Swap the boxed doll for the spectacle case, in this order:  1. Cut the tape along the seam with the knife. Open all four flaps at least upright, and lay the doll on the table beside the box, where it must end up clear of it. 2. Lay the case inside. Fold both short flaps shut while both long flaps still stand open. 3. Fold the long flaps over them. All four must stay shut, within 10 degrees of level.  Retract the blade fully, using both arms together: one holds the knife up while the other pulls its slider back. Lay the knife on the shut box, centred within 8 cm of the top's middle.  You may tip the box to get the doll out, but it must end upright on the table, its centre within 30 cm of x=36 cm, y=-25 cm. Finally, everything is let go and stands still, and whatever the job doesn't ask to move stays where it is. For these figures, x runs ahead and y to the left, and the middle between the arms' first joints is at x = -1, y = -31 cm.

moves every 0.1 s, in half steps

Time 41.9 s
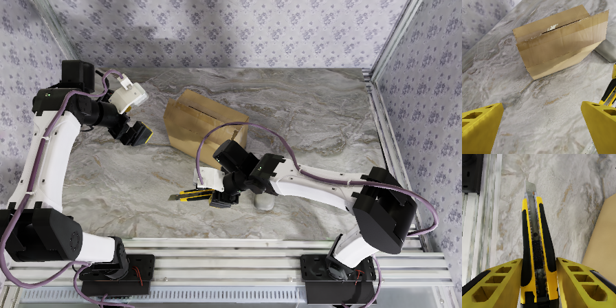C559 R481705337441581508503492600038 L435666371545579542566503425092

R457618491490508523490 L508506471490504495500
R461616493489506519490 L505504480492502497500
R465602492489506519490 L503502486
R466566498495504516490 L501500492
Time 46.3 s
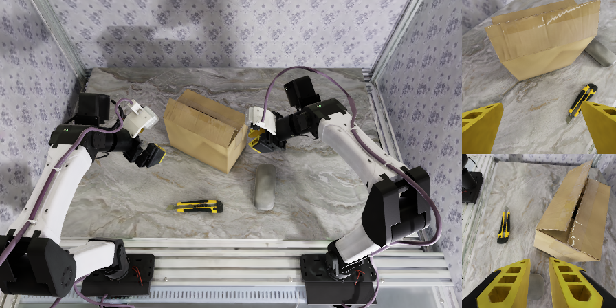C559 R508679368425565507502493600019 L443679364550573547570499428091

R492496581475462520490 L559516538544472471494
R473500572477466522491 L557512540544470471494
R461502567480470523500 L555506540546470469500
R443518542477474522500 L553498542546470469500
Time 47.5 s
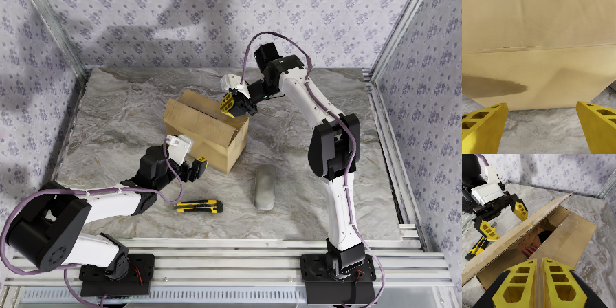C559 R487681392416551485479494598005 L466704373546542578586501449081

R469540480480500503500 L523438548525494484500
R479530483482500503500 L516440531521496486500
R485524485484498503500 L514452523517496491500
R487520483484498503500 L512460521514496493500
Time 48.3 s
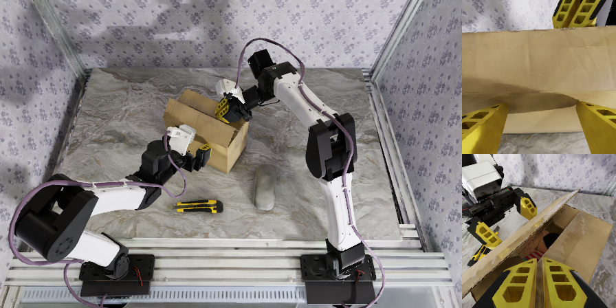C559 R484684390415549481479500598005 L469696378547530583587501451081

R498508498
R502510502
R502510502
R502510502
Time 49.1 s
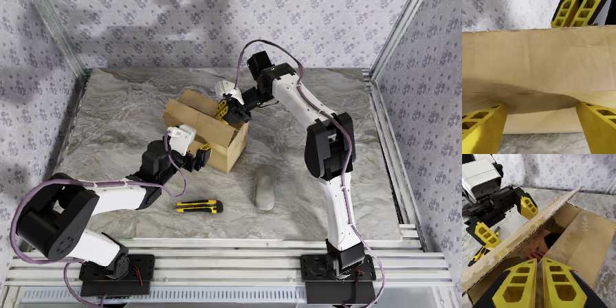C559 R483686390415549480479502598005 L469696378547530583587501451081

R502496502
R502496502
R502496502
R502496502
R500496502
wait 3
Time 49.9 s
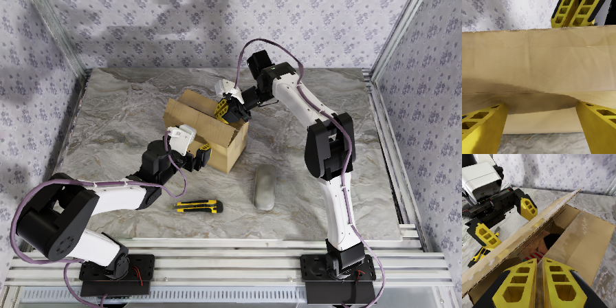C559 R483685390415549480479502598005 L469696378547530583587501451081

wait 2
R495500488
R488500477
R484500467
R477490458
R475470456506500502500
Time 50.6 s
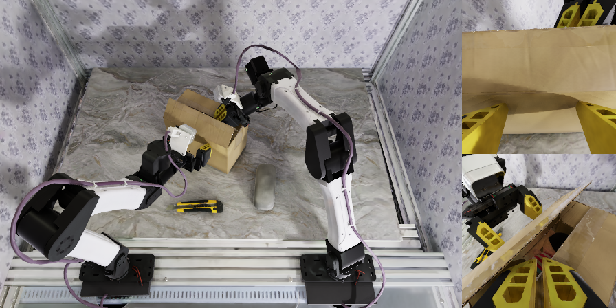C559 R482688386415548478478506597005 L469696378547530583587501451081

R475462458508500499500
R477456464508502501500
R480448465510504501500
R481448463510504503500
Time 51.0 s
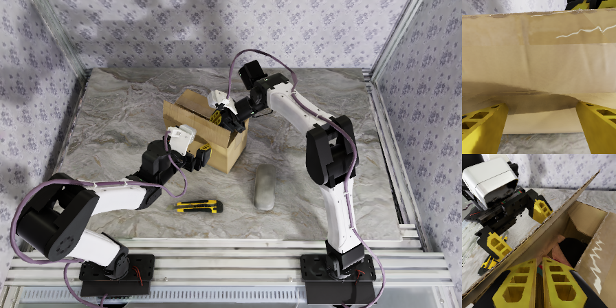C559 R478687381416549477478507597005 L469696378547530583587501451081

R477448462510502503500
R477456460510502503500
R477464460510502503500
R479474459510504503500 L484500479
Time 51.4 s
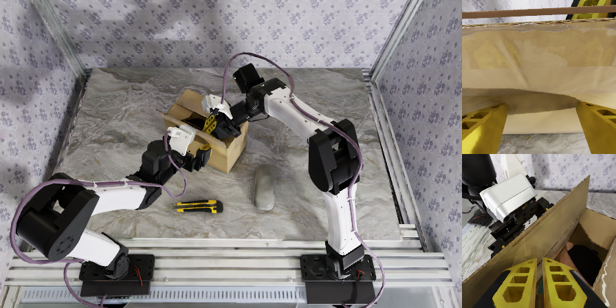C559 R475685375416550477477507597005 L469696378547530583587501451081

R477478464512504505500 L467502458
R477486464510502505500 L453502437
R478492466510502505500 L442508424
R484488479510504503500 L442506420494500504500
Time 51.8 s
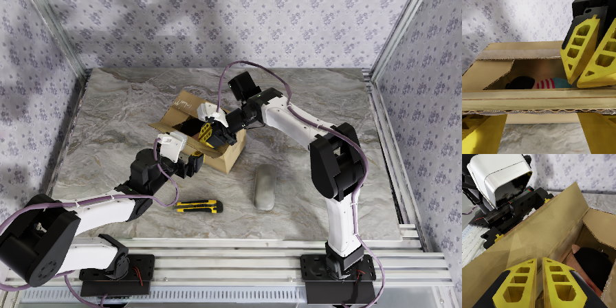C559 R472687369416549476477507597005 L463693371547526584587500451081

R491484491510504503500 L444506414492500507500
R509456507512504503500 L447500428485506511500
R525438516512504503500 L446508446475510518500
R544426523510516503500 L448516472462516529500
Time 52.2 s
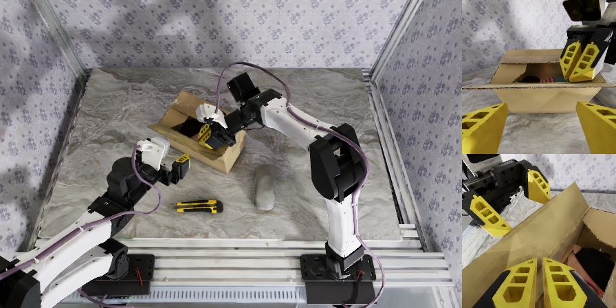C559 R472686370416549477477507597005 L454685363546526585588501452081

R558418526512526503500 L459508485456522533500
R570432519510542501500 L465492490454530533506
R569446511508552499500 L469492486452536533506
R563460514510560499500 L469494482450538534506
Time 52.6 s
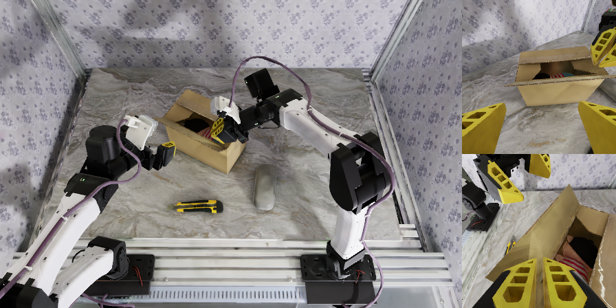C559 R482680370415551491494508600005 L446675368546544577584506446086

R558462528512566501500 L470498476448540532500
R559464538514570501495 L472498472448540530500
R561460542514572503495 L470488468450540528500
R545458539516556505500 L470482466450538528505
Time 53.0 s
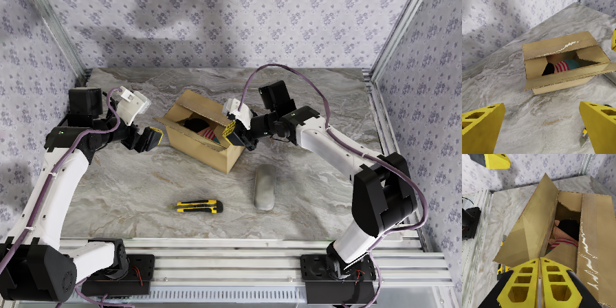C559 R491680370418555514521508597000 L439667373547564561576507435089

R529458536517538507500 L467484462448536526505
R514462533517524507500 L483502453457528517500
R512470525515518507500 L496520442467522508500
R512472521515514507500 L508534437472516502500
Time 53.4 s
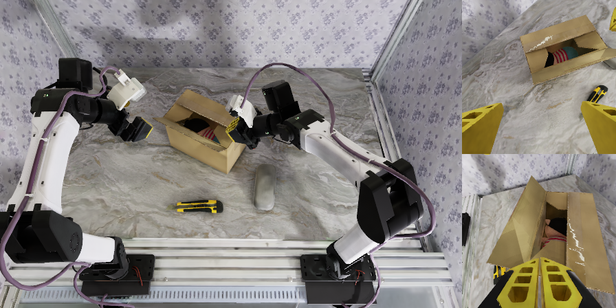C559 R492678373419555522531507595000 L435664373545576547568505427092

R511472517515512507500 L507524451480510499500
R509470515514508505500 L507516463486508497500
R505470512512506505500 L506512470488506497500
R501480508510502503500 L506510474490504497500
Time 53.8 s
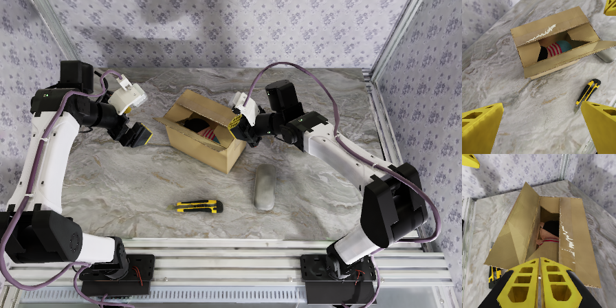C559 R493675374419552528534503594000 L435666370546579541565502424092

R498492504 L505508482492502497500
L501504488
R500506498 L500502494
R500506498
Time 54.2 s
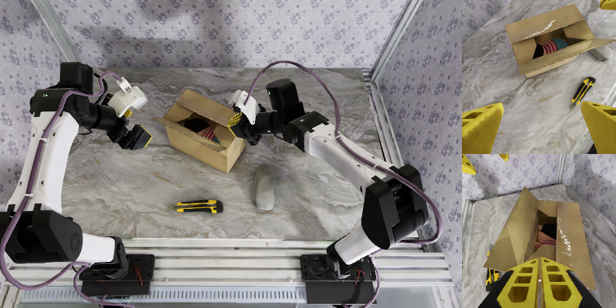C559 R493674375419551530535501594000 L436666368547579539565498424092

R500506498
R500506498
R500506498
R500506498
R500506498
R500506498
R500506498
R500506498
R500504498
R500504498
hold
R500504498
hold
R500504498
R494528500498502500500 L517494509493480488500
R486552505 L535490516484460475500
R479566510 L548486523477442464500
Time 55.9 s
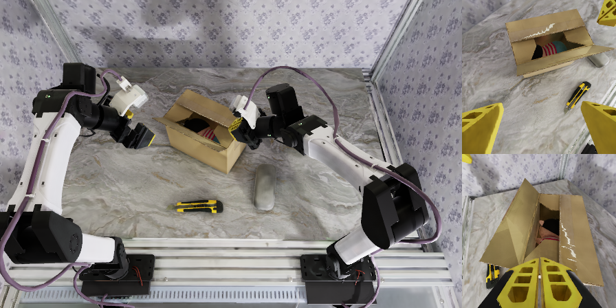C559 R494680374420553528535503594000 L438666368549578539571490431092

R471562520 L552482530475432460500
R473554520504504504500 L549478537473424458500
R477544516506504506500 L545476541473420458500
R485534511506504506500 L545476543473418458500
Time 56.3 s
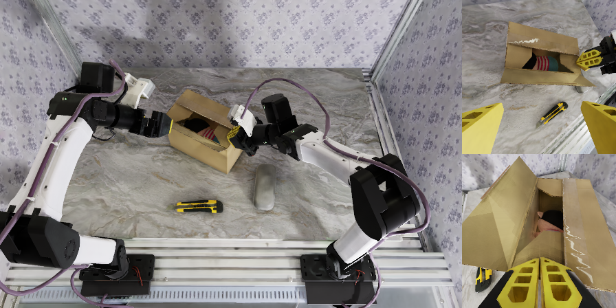C559 R493689375420553529535502594000 L448665370551575542585466459092

R490536507506504506500 L543476545475416458500
R492536505 L541474547475416458500
R494534502 L541474547475416456500
R496534498492504497500 L540474549475414456500
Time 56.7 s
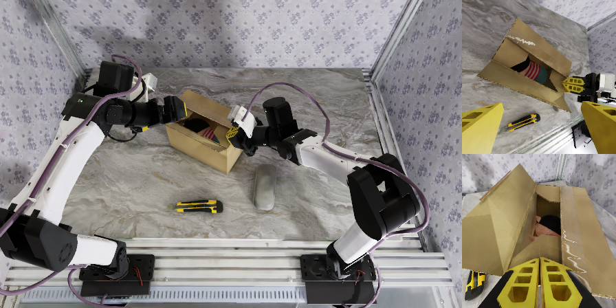C559 R492689376418548532535498594000 L456663373549573547584445497092

R496536498490502495500 L542474553475414456500
R498536498490502495500 L542476557477414458500
R498536498490502495500 L543474563477416458500
R498534496490502495500 L545474571481418459500
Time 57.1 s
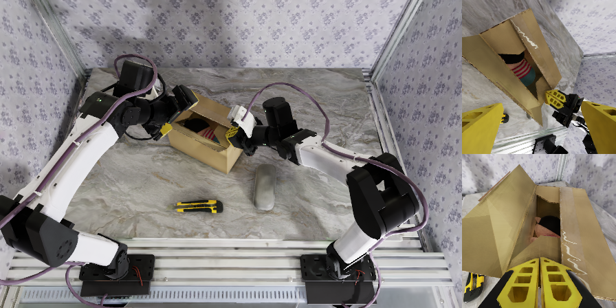C559 R492689377418547532535498594000 L464663376545573551567435536092

R500534496490502495500 L545478575483420461500
R500534494490502495500 L548504585490432467500
R500534494489502493500 L549526593494442472500
R502534494489502493500 L543546597501458482500
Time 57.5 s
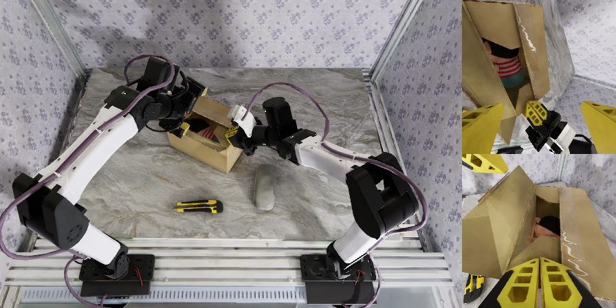C559 R491689377418547532536498593000 L472667384540574554544433559092

R502534494489502493500 L539556597505472490500
R501534492489502493500 L530560584510482495500
R501534492489502493500 L525568568512486499500
R499534492489502493500 L520572557512490501500
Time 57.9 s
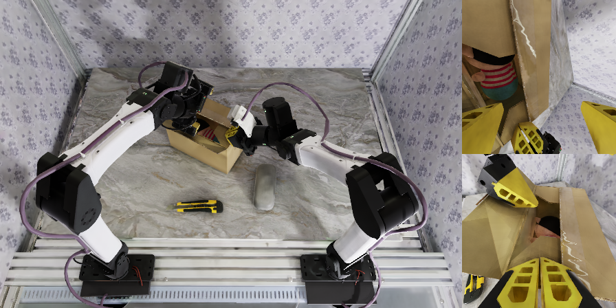C559 R491689377418547532536499593000 L476678392539574556538432563092

R499534492489502493500 L520570557512490501500
R499534492489502493500 L524558562512492501500
R501534492489502493500 L526562560508492503500
R501532492491500493500 L526554560504494504500
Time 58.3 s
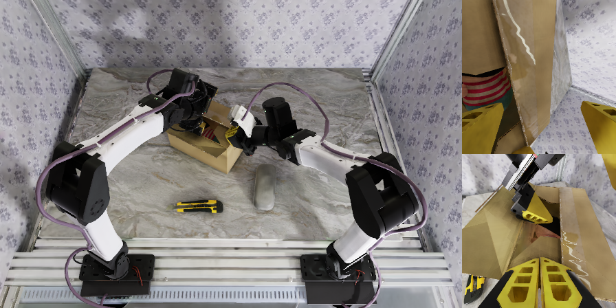C559 R491689377418547532536499593000 L479685399540570559535429561092

R501534492491502493500 L528542560502494506500
R501532492491502493500 L519528547502494506500
R501532492491502493500 L512514533504494506500
R501534492491502493500 L508478526506494504500
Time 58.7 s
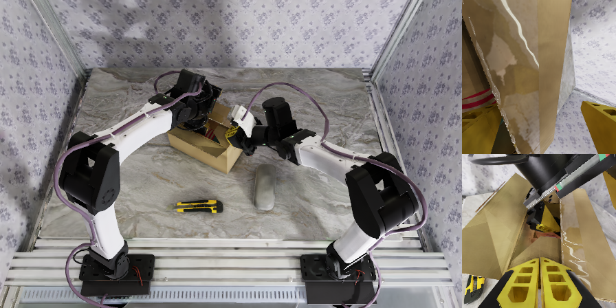C559 R491689377418547532536499593000 L481691402539572557536431563092

R501532492491502493500 L510452529508494503500
R501532492491502493500 L512436531508494503500
R501532492491502493500 L510440529506494506500
R503532492491502493500 L512452531502494506500
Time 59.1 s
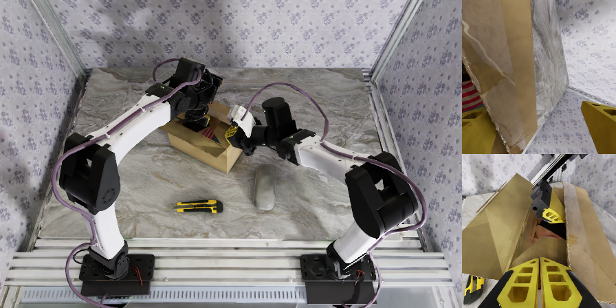C559 R491689377417547532535499594000 L483681405540570559535429561092

R504534494489502493500 L515454537502494506500
R504532494489502493500 L517462541501494508500
R503532492489502493500 L517472541499494508500
R503532492491502493500 L521488547499494508500
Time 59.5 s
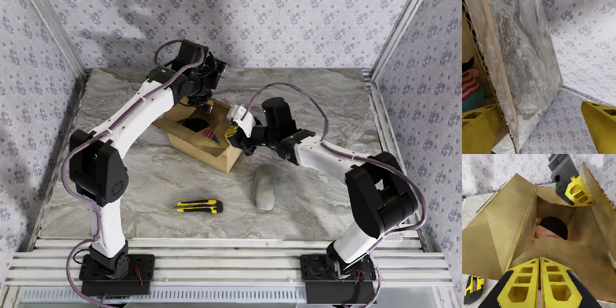C559 R491689377417547532536499593000 L486672410540569560534428560092

R503532492491502493500 L526500552499494508500
R503532492491502493500 L530516560501494508500
R503532492491502493500 L530530562501494508500
R515502487491502493500 L528548556499494508500
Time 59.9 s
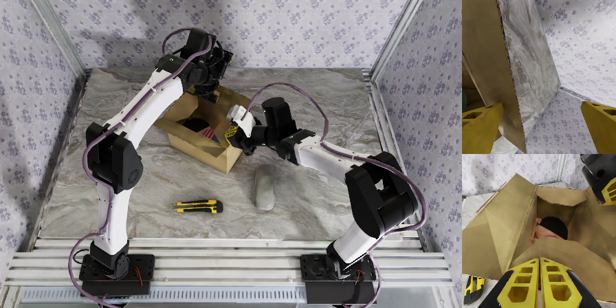C559 R491689377417547532536499593000 L490672418540569560535428560092

R525470480491502493500 L526560550499494508500
R544448477492500495500 L521570545501494508500
R562424476494498498500 L519574541503494508500
R585444486501490508500 L510520525504494506500
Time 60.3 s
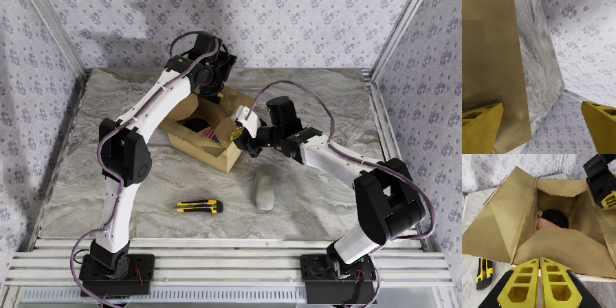C559 R497689374420552530537504593000 L492679422539572558536430562092

R596458497509484519500 L503470512506494506500
R590484504516478525500 L495440492509504507500
R576504499518472527500 L488424477511512509500
R539512511524472526500 L485456457513534517500
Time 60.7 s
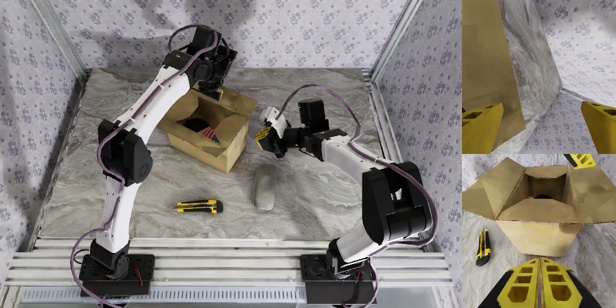C559 R514694377417549528536509593000 L492674421540571558539430560092

R514526529526474522500 L484466439518552521500
R499540538523480518500 L487468431526566522500
R495538546525484514500 L488470439531574520500
R498534552525488514500 L492476448535578520500
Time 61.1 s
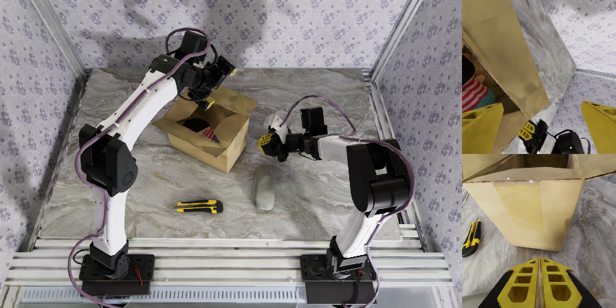C559 R516709380414546522530512595000 L488673408549574546561433543092

R498534556527490512500 L496482450535580520500
R497504548527492512500 L498484448535582520500
R497470540529492512500 L498484444535584520500
R495442536529492514500 L493488436533584520500
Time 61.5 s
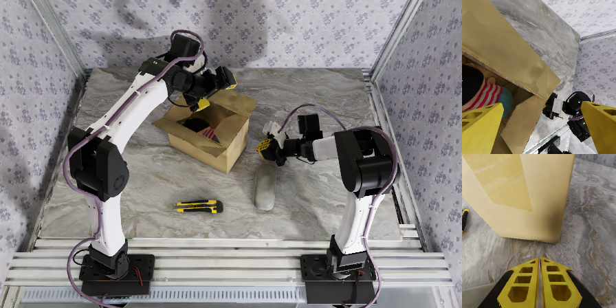C559 R516719383414545521530511595000 L488673400559573535576435508092

R494438532527492512500 L489494429531584520500
R496442528525494512500 L489500425528584522500
R496444528523494510500 L487504423528584522500
R496450522519494509500 L490500443521562517500
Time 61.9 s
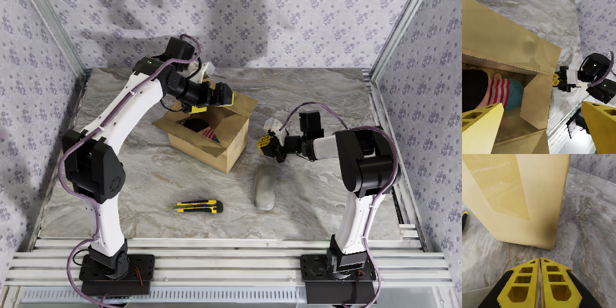C559 R516715386412541523528506596000 L486675390562576519577443471092

R497462514515496507500 L493492464515538509500
R496476504508496503500 L495484482510520503500
R500486500 L495480492508512501500
R500490500 L498480496508508499500
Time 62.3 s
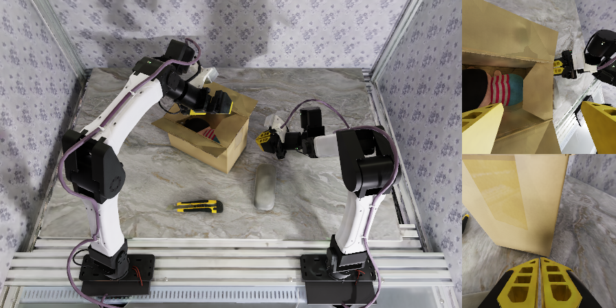C559 R515712387410538523526503597000 L485676387562577513575446461092

R502490500 L498478498508504499500
R502492500 L500478502508502499500
L500480502506500500500
L500484502
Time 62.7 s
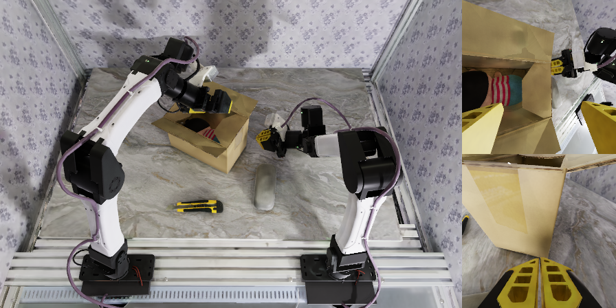C559 R515710387410537523525501597000 L485674387563577514574447458092

R502508498 L500494502
R500506498
R500506500 L500504502
R500504500 L500504502
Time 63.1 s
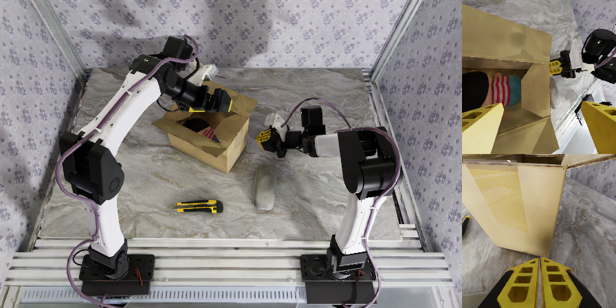C559 R515711387410538523525502597000 L485673387563576515574447458092

L500504502
L500504502
L500504502
L500504502
L500504502
L500504502
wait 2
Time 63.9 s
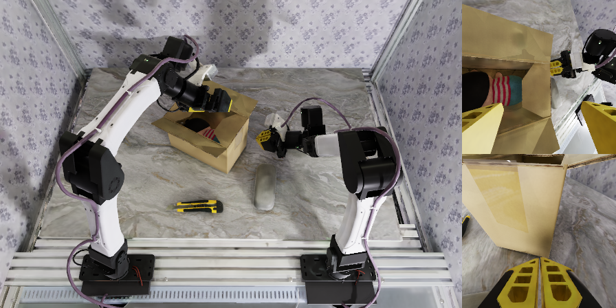C559 R515711387410538523525502597000 L485673387563577515574448458092

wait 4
R486508503 L510518499480510497500
R472512506 L518534497462522495500
R461516511 L527562490464522495500
R451520512 L522600472466518496500
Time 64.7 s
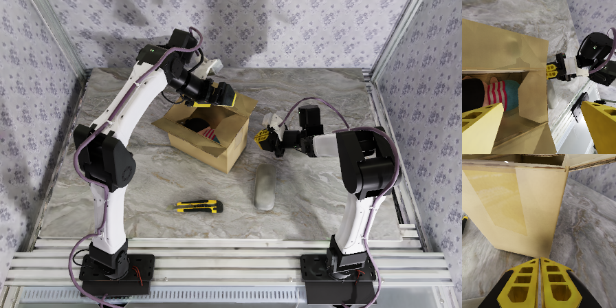C559 R513711388411538523526501597000 L488674390565576506571443459092

R447526514 L519606457472512500500
R451528515 L528590464484508497500
R465520515 L540564477497506492500
R479514512 L549550479501506490500
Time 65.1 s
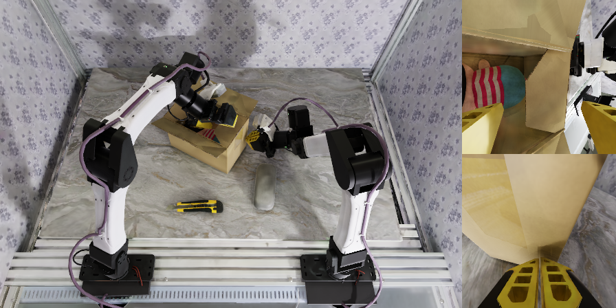C559 R507713389411539523525502597000 L490691384561579495573441465092

R489510509 L553522478505504490500
R490512507 L553500478507502489500
R490512505 L537488483507502489500
R490512505 L521484490505500492500
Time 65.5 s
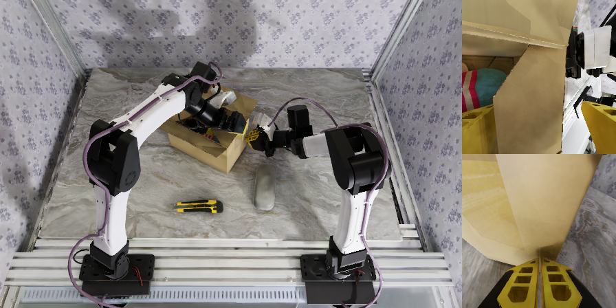C559 R507714389411539524526502596000 L497694381563577495570440462092

R492512503 L510470495504500494500
R494506500 L509456491
R496502500 L511440489
L511426489
